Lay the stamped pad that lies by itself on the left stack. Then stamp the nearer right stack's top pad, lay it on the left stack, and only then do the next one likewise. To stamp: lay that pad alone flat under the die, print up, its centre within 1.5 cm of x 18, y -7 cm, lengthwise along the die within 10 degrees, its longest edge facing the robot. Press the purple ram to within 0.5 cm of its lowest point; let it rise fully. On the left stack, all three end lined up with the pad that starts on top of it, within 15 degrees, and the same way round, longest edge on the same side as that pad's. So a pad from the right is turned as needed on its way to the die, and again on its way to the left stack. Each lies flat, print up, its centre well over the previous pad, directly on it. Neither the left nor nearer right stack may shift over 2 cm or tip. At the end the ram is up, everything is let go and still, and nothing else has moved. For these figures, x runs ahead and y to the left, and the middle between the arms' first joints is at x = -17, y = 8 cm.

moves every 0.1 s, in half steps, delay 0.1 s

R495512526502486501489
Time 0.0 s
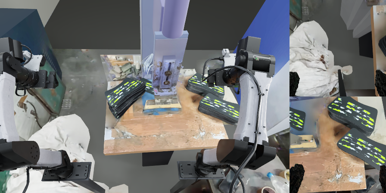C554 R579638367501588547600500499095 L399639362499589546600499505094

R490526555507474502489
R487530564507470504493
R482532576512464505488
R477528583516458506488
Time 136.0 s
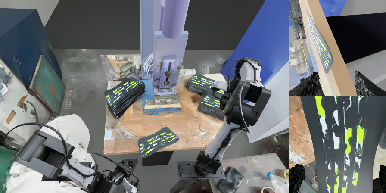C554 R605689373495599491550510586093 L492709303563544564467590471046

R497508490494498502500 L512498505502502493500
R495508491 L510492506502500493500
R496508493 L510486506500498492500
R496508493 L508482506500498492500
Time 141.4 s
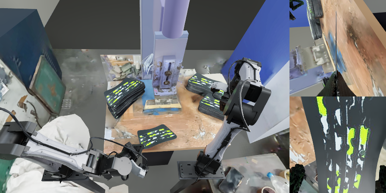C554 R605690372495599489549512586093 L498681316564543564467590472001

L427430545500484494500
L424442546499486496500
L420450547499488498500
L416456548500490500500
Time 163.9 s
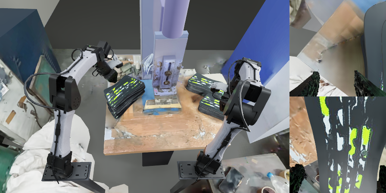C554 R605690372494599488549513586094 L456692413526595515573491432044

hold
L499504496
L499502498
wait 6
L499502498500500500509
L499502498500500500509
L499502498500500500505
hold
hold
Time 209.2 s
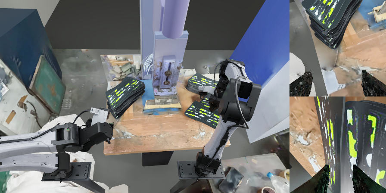C554 R590694367490595472549529582031 L459676338518566573597501475062

R470492498501502512500
R472492497501502512500
R472492497501502512500
R472492497501502512500
R472492497501502512500
R472492497501502512500
R474492497501502510500
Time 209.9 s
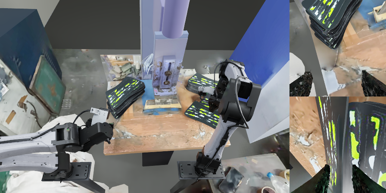C554 R589694367489595472549530582031 L459676338518566573597501475062

R478492496500500508500
R484492496
R488492495
R490492494
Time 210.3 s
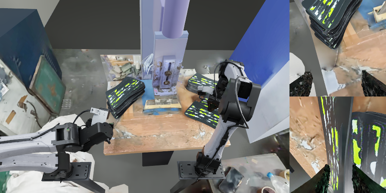C554 R587694367486595473548531582031 L459676338518566573597501475062

R492492494
R492492494
R493494496
R495494495
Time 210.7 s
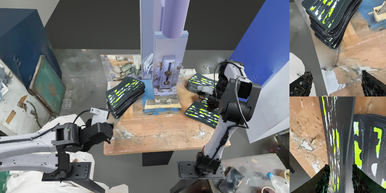C554 R586694367485595472548531582031 L459676338518566573597501475062

R498494499
R499494498
R500494500
R502494499
R502494499
R502494499
R502494499
R502494499
R498490494
R495486491
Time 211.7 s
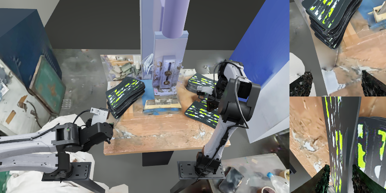C554 R586694366485595472547532582031 L459676338518566573597501475062

R494486485503500497492
R491488484501500498492
R491490484501500498489
R492494488501500498493
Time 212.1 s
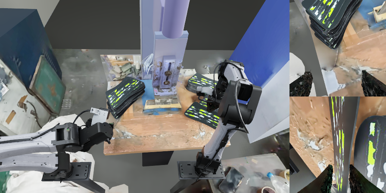C554 R584691364485595473547531583020 L459676338518566573597501475062

R495496491
R495498491499502498492
R495500491499502498492
R495500489
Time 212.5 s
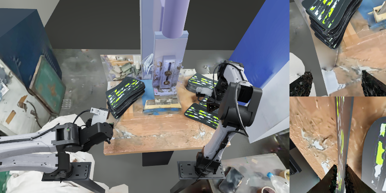C554 R583691361485595473546531583009 L459676338518566573597501475062

R496500493501504498492
R499500498501504498492
hold
R502502506
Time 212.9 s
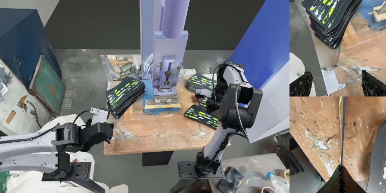C554 R582690360485595472546531583002 L459676338518566573597501475062

R502502506
R502502506
R502502506
R502502506
R504502505
R504502505
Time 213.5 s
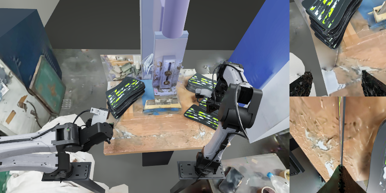C554 R582690360485595472547531583002 L459676338518566573597501475062

R504502505
R504502505
R504502505
R504502505
R504502505
R504502505
R504502505
R504502505
R504502505
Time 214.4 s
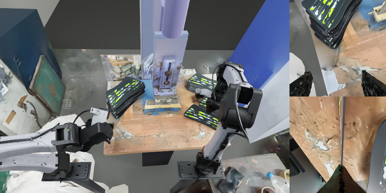C554 R582690360486595473548531582002 L459676338518566573597501475062

R503502503
hold
hold
hold
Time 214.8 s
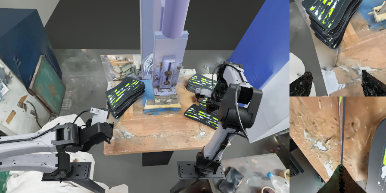C554 R583691360486595473548530583002 L459676338518566573597501475062

hold
R497490490502498499499
R493478481505496496499
R484472471507490496499
R477468463509486495499
R460474455507478496499
R448482448505470495499
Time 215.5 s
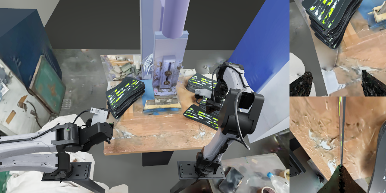C554 R579686356488597478545525586002 L459676338518566573597501475062

R433490446505466495499
R430492449507466496499
R446494461505476496499
R448496469507480496499
